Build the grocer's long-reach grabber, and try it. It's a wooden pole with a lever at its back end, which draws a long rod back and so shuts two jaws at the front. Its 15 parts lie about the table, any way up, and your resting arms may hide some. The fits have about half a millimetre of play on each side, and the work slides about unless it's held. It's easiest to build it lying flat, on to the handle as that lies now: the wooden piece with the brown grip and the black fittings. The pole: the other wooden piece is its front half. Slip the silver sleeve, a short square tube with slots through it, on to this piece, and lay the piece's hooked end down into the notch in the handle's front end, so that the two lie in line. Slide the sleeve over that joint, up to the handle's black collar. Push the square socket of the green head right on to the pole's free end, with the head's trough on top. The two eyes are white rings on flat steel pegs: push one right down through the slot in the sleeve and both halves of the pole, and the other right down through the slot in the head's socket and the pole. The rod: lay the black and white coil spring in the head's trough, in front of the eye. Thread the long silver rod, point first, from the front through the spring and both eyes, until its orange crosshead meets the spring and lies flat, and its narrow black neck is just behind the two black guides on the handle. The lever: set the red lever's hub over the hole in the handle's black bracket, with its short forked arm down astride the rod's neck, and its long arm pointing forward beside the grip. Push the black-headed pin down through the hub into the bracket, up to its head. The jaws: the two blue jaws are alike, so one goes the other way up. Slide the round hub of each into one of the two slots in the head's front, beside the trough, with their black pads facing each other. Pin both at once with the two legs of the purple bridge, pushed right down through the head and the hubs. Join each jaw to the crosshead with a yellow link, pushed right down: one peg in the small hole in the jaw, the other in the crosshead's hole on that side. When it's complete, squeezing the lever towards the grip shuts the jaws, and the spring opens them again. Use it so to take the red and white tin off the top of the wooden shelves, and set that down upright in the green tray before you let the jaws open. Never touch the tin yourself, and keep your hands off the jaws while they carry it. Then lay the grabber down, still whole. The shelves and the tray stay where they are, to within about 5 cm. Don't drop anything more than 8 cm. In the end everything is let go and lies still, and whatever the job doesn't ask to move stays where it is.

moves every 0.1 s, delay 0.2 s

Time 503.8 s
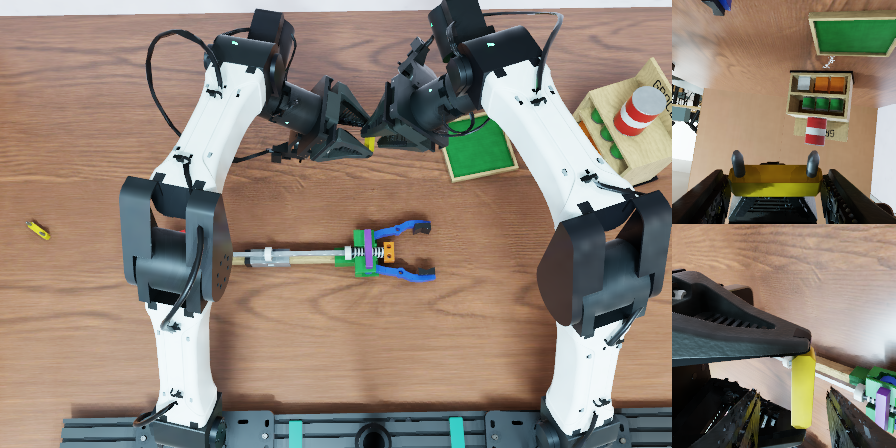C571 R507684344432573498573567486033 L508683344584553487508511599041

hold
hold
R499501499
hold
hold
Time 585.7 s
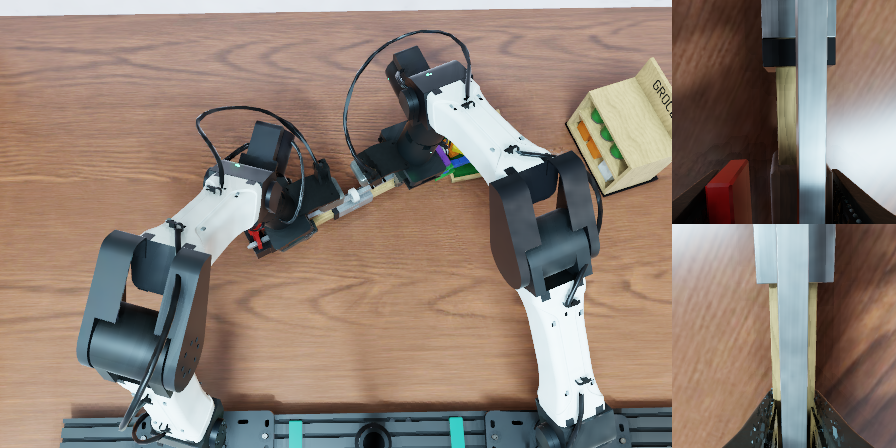C571 R519724346479597491454498589016 L478722328526596513545500411054

R497497502 L497508511498501499532
R496497502 L497511509497501499526
R495496502500500503490 L497502509499501499512
R495496502500500504490 L499493509501502499500
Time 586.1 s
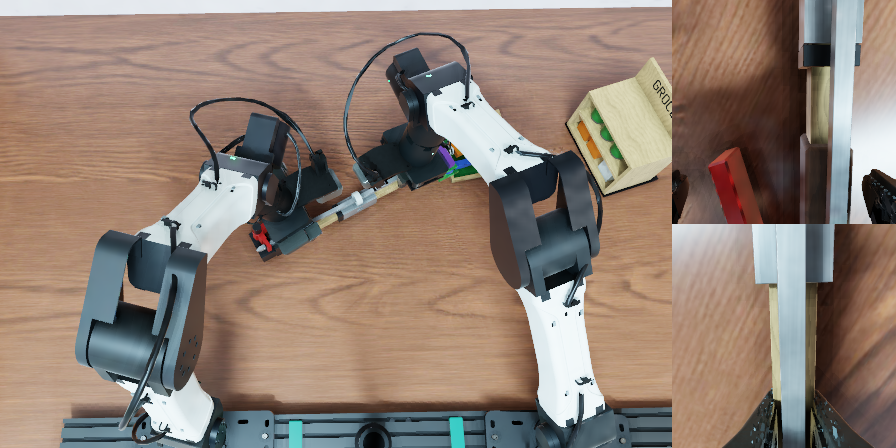C571 R520724346481598492454498589016 L477720331527595515546500411093

R495496502500500504490 L499486508
R494496501500500504490 L499479508
R494496501500500504490 L494473507502502499500
R494496501500500504490 L490470505503502499500
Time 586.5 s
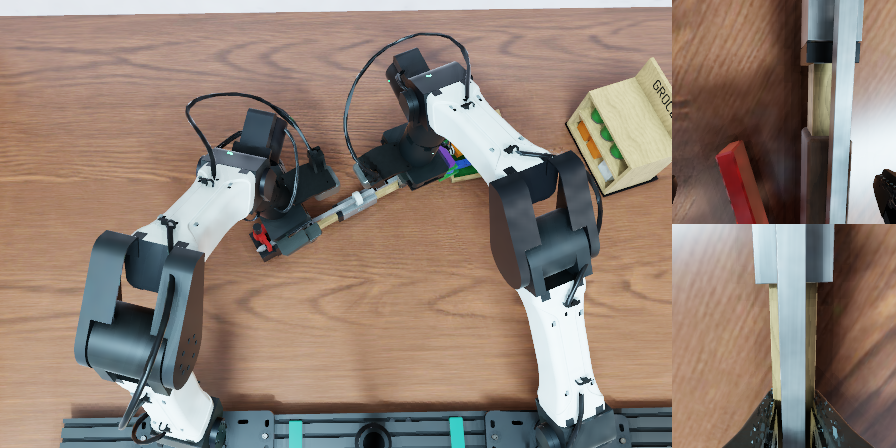C571 R520724346481598492454498589016 L477717330527595513547499412093

R494496501500500504490 L483469501503503499500
R494496501500500504490 L478468498503503500500
R494496501500500504490 L480474500503504500500
R495496501500500503490 L485480503503504500500
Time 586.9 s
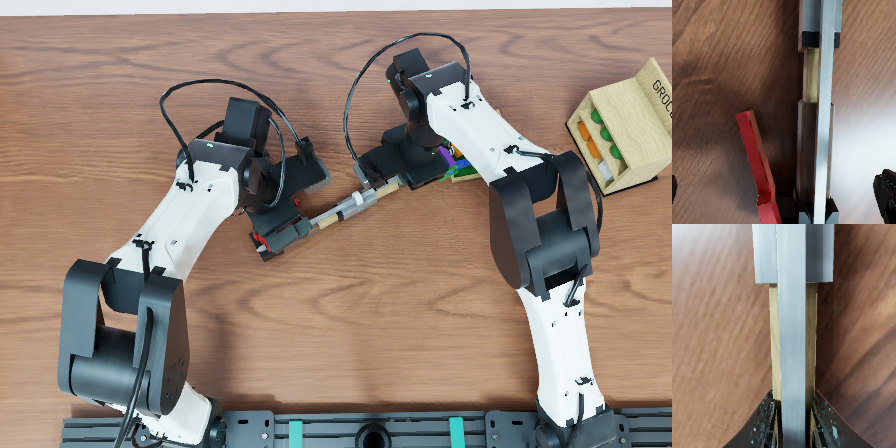C571 R520724346481598492454498589016 L472706328528595514548499412093

R496497502 L493490505502504499500
R497497502 L497497506501504499500
R498497502 L499502505501504500500
R498497502 L499505503500504501500
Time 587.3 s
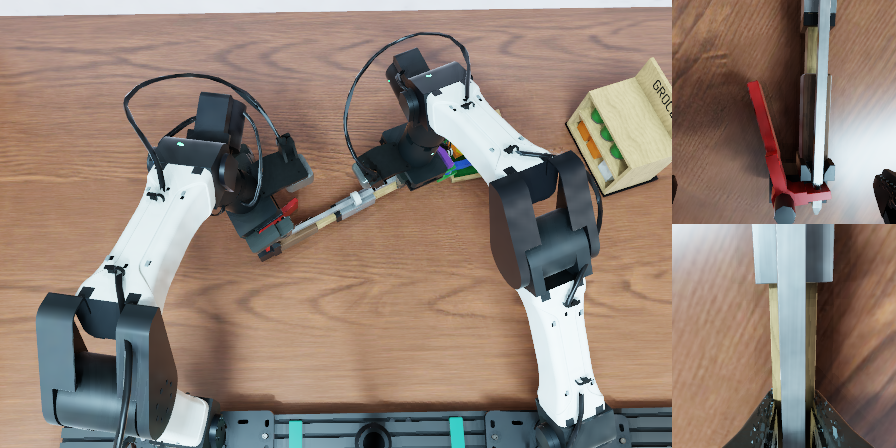C571 R519724346479597491454498589016 L469701327528595515547500412093

R498497503 L499508500499504502500
R498497503 L499510499498504502500
R498497503 L499510499498504502500
R498497503 L499510499498503502500
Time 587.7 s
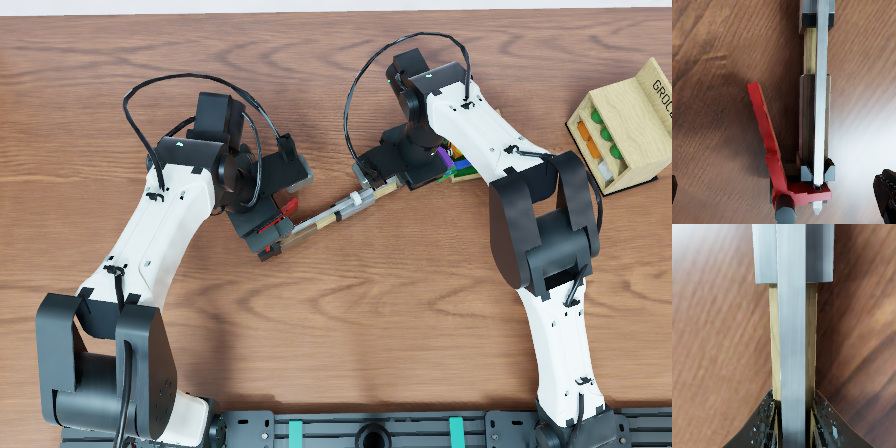C571 R519724346479597491454498589016 L469701327528595515547500412093

R498497503 L498510499498503502500
R498497503 L498510499498503502500
R498497503 L498510499498503502500
R498497503 L498510499498503502500
R499498502 L498510499498503502500
R499499502 L498510499498503502500
L498510499498503502500
L498510499498502502500
L498509499
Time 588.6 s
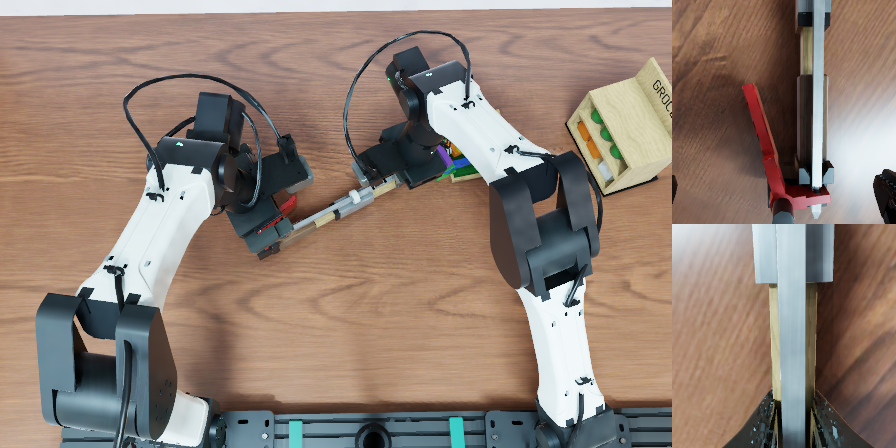C571 R519723346478597492454497589016 L469701327528595515545501411093

L499509499
L499509499
L498509499
L498509499
L499509499
L499509499
L499509499
L498509499
L498509499
L499507499
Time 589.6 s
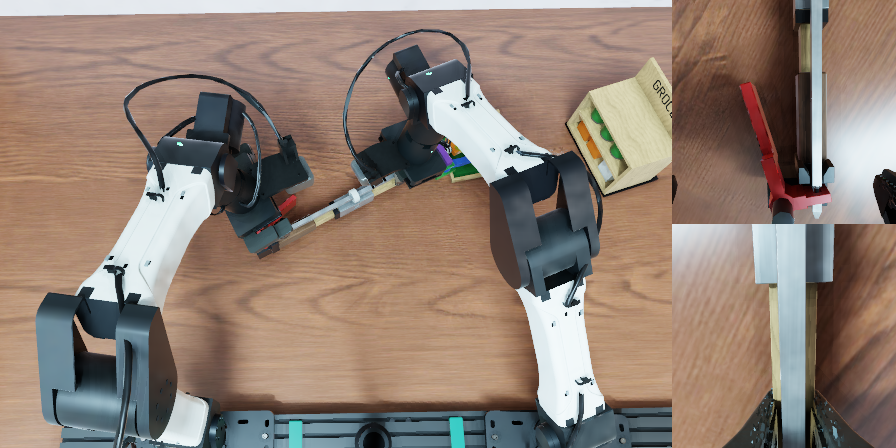C571 R519723347478597492454497589016 L468702327528595515544501410093

L499506499
L499506499
L499505500
L499505500
L499505500
L494502497499493501500
L489499493499486501500
R496496497500499500490 L478491486500471500500
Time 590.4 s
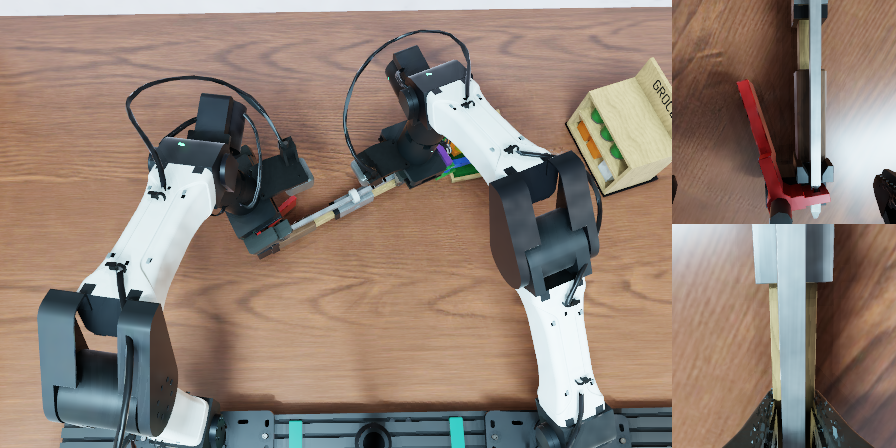C571 R519723347478597492454497589016 L468703327527595514544500410093

R491492495501498501490 L468480484503457500500
R489488493 L459474482506447498500
R485484490503499502490 L456475481506441497500
R482483489503499502490 L456478479505440495500
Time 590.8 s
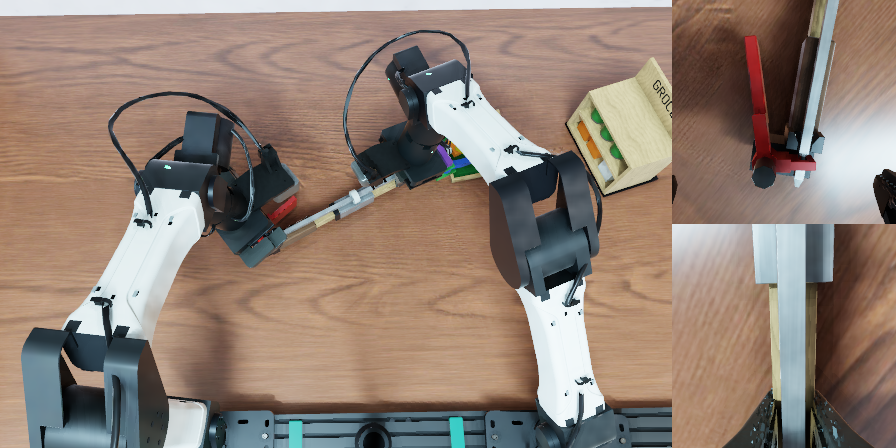C571 R519723346478597491454498589016 L460699320521595523570502429093

R481482488503500502490 L456480480506440494500
R479480488503501502490 L463485482505449494500
R478480488504502502490 L470490485503459495500
R472482488504502501490 L481496491501473497500
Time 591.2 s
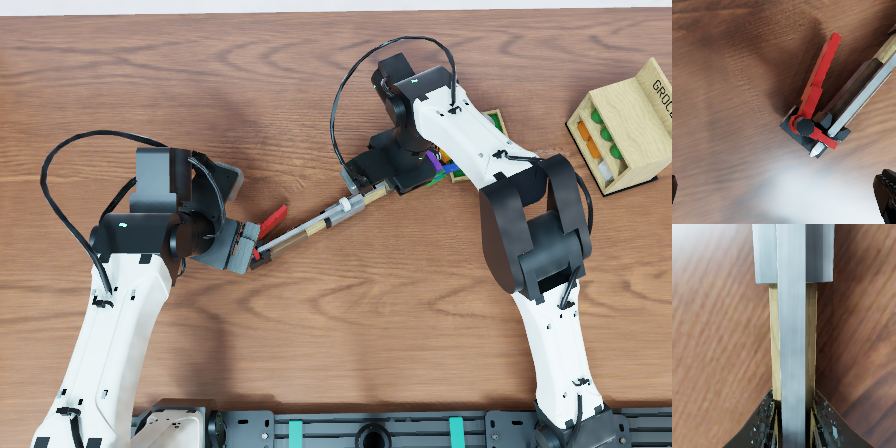C571 R513724343479597490452499588016 L448691313508592539597502477093

R466484488504502500490 L488500494500483498500
R464490486504502499490 L493501496499490499500
R464496486503502497490 L494500497499494500500
R472499491504502497490 L494500498500495500500
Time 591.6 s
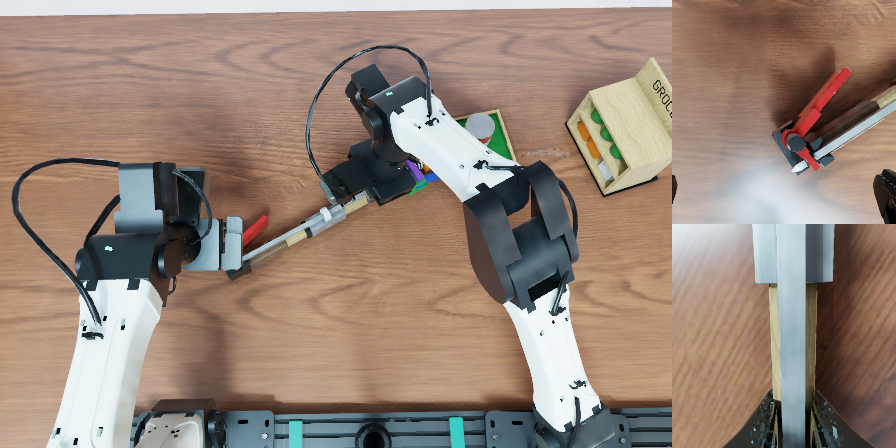C571 R504723337480597489451499587016 L445690312503591541600499496093

R479502496504503498490 L495499498500496500500
R495513495501503496490 L495500498500496501500
R504520494499503495490 L495499498500496501500
R507519495499503495490 L495499498500496501500
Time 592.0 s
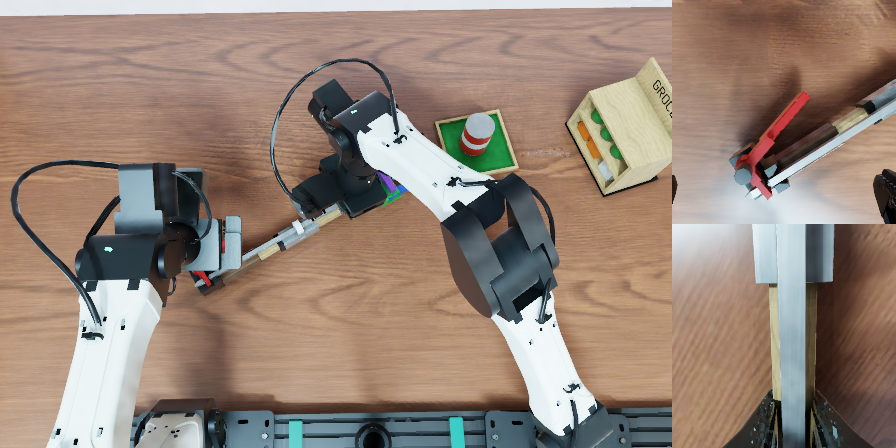C571 R495723334480598491451498587016 L445691311503591541600499497093

R507518494499502496490 L495499498500497500500
R506514495499501496490 L496499498500497500500
R506510495499501497490 L496499498500497500500
R506506500500502497490 L496499498
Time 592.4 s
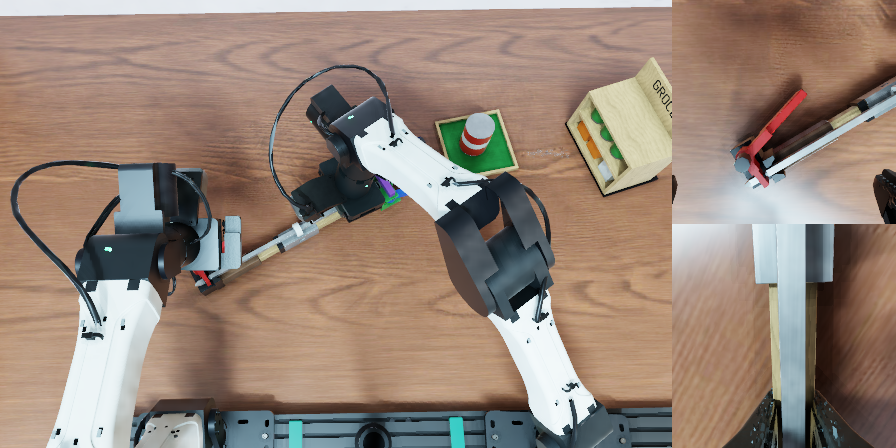C571 R495726334481598491452499588016 L445691311502591541600499498093

R507502505501503498490 L496499498
R507502505501503498490 L496499498
R504502504 L496499498
R504502503 L496499498
R504502503 L497500498
R504502503 L498500499
R504502503
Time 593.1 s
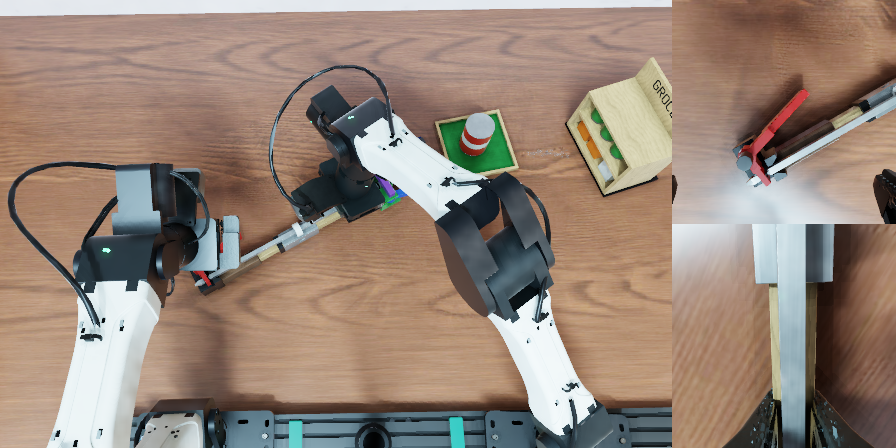C571 R495726334481598491452499588016 L444690311502591541600499499093

R504502503
R504502503
R504502503
R504502503
R504502503
R504502503
R504502503
R504502503
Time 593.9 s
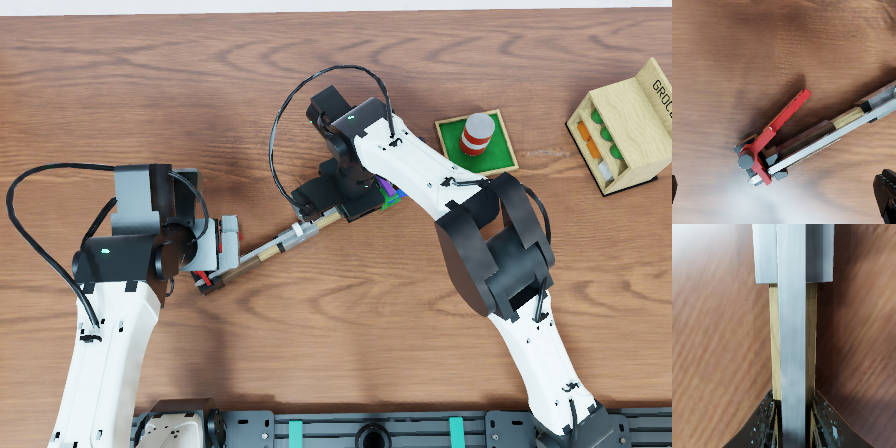C571 R495726334481598491453499588016 L444690311501591541600499500093

R504502503
R504502503
R504502503
R504502502
R504502502
R504502502
R504502502
R503502502
R504502502
R504502502
R503502502
R504502502501501499520
R503502502501501499520
R504502502501501498516
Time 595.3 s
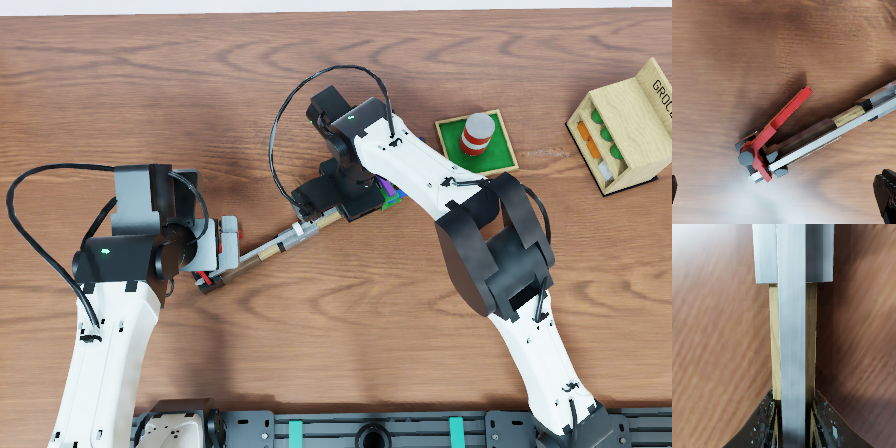C571 R496726334482598491453499588019 L444690311501591541600499500093

R504502502
R504502502
R504502502
R503493503503500499500
R502484505504500500500
R503473506505500501500
R503462507506500502500
R507451506505501502500
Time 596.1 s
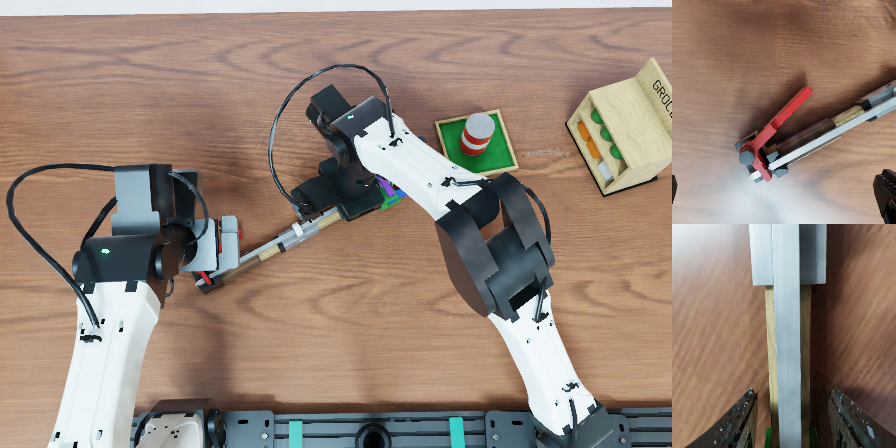C571 R495725334481598492453498588034 L444690311501591541600499500093

R510446506504502502500
R526453500501508508500
R540463494498514513500
R559477482493522520500
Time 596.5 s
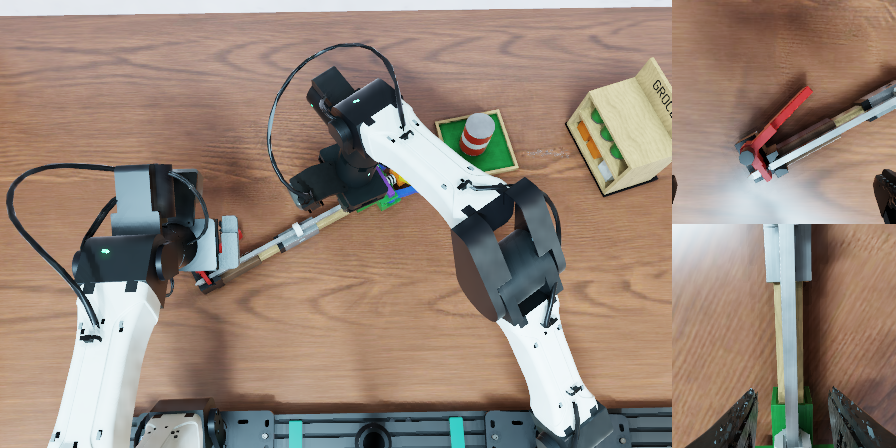C571 R497711334477597493455496589034 L444690311501591541600499500093

R567488474489527525500
R570494465488529529500
R567495463489529532500
R563493462492528534500
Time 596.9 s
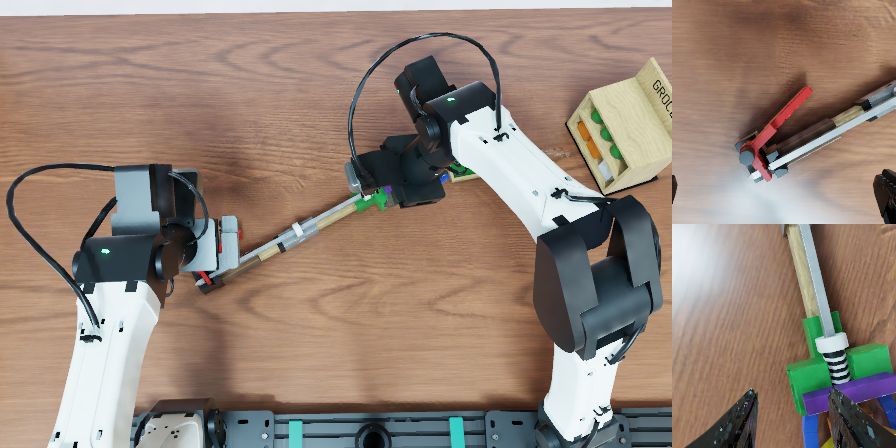C571 R519705330452588499484493598034 L444690311501591541600499500093

R559493462494527535500
R544493468497521529500
R530494474499515524500
R512495483501506515500
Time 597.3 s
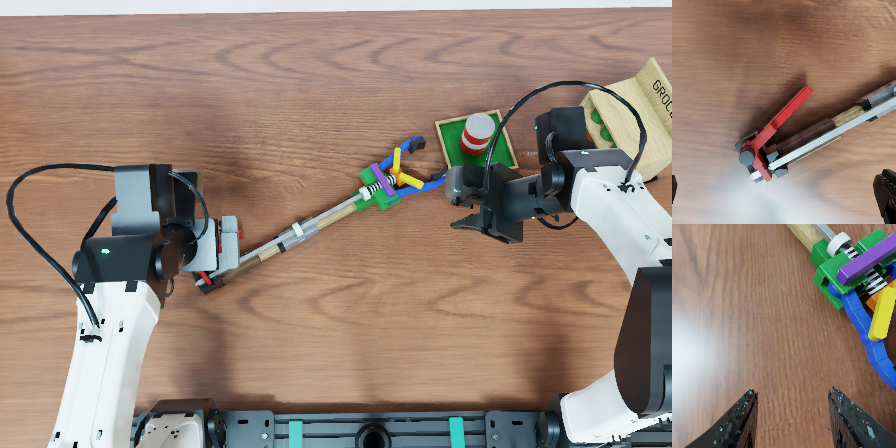C571 R542703321428568515520499598034 L444690311501591541600499500093

R503498488501501508500
R498500490502499503500
R499503490
R500504490
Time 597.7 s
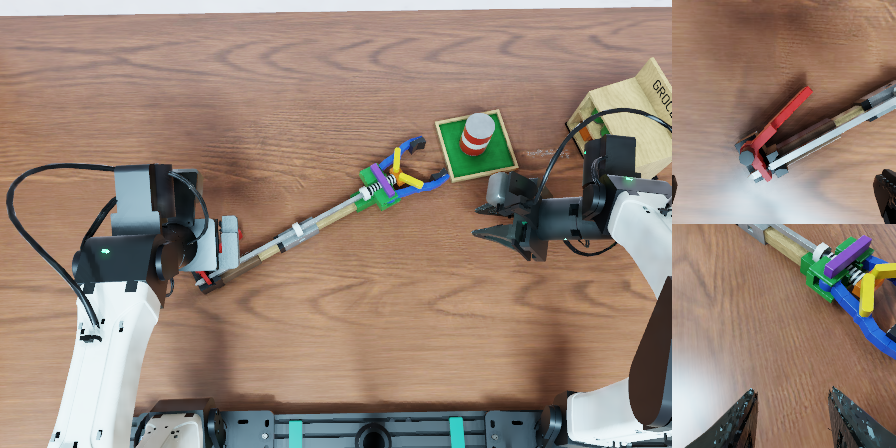C571 R545701319421558520525501597034 L444690311501591541600499500093

R501505491
R501506491
R501506491
R501506491
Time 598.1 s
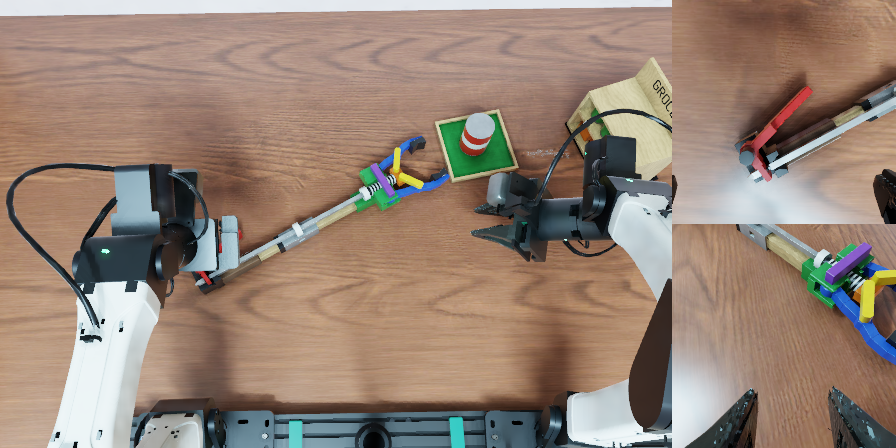C571 R545700319421557520525500597034 L444690311501591541600499500093

R501506491
R501506491
R502505493
R502503497
R502502499
R501502499
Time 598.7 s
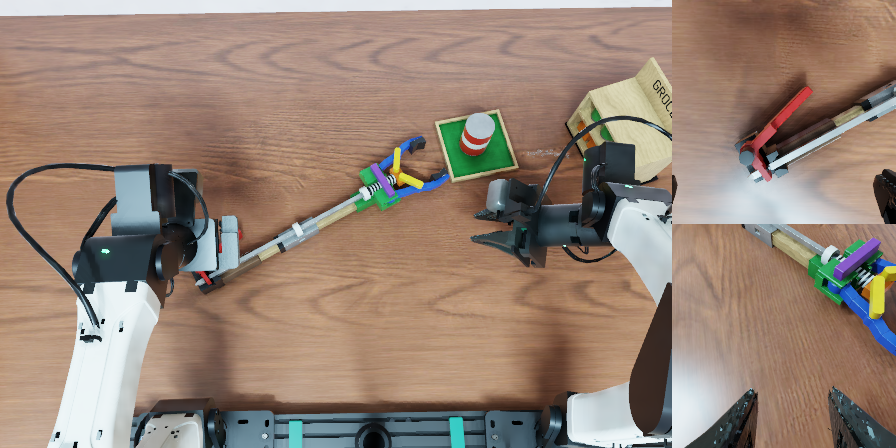C571 R544701317421557520525501597034 L444690311501591541600499500093

R501502499
R501502499
R501502498
R501502499
R501502499
R501501499
R501501499
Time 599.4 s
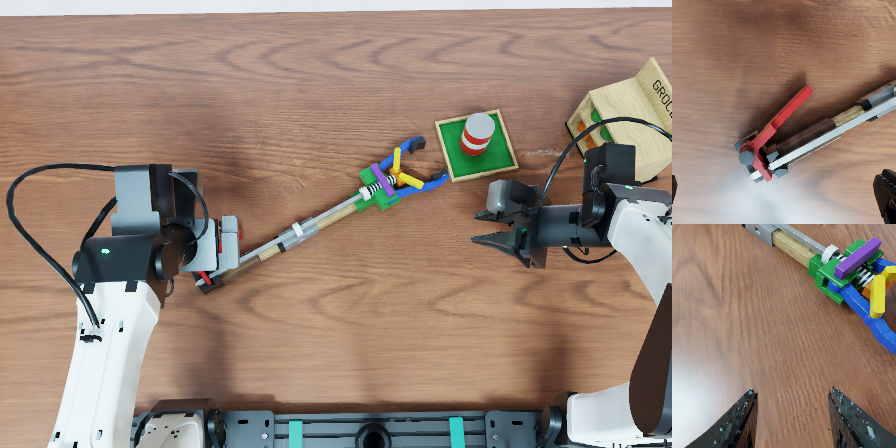C571 R544702317421557520525501597034 L444690311501591541600499500093

R501502499
R501502499
R501502499
R501502499
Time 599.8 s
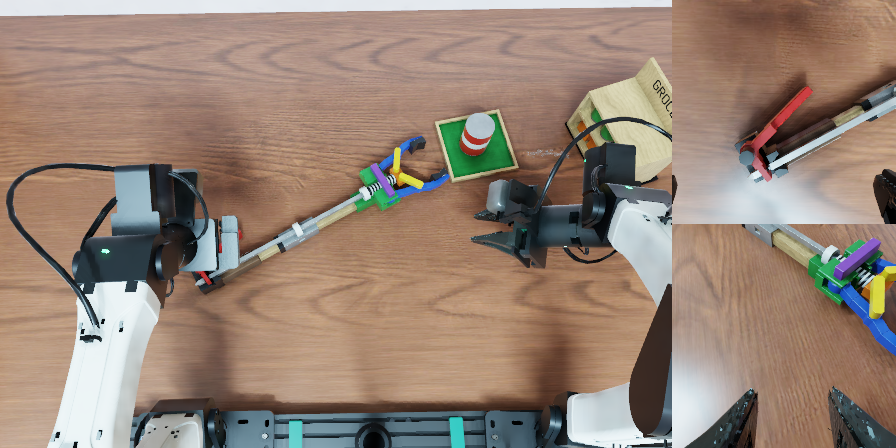C571 R544702317421557520525500597034 L444690311501591541600499500093

R502502499
R501502499
R501501500
hold
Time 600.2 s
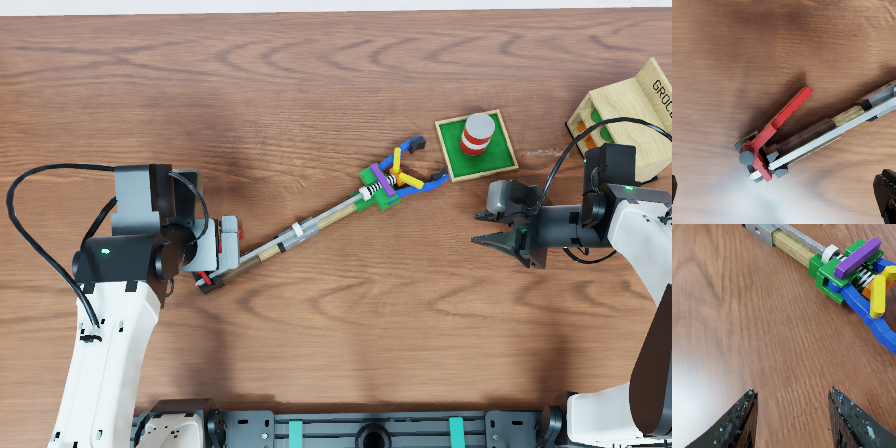C571 R545702317421557520525500597034 L444690311501591541600499500093

hold
hold
hold
hold
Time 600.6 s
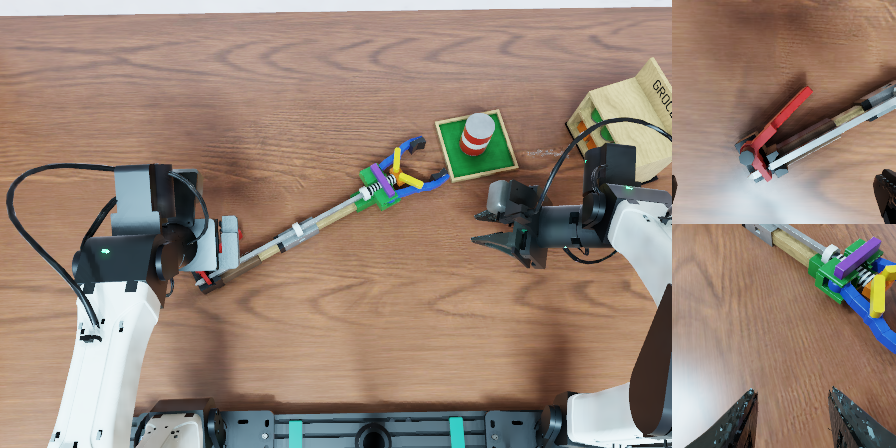C571 R545702317421557520525500597034 L444690311501591541600499500093

done
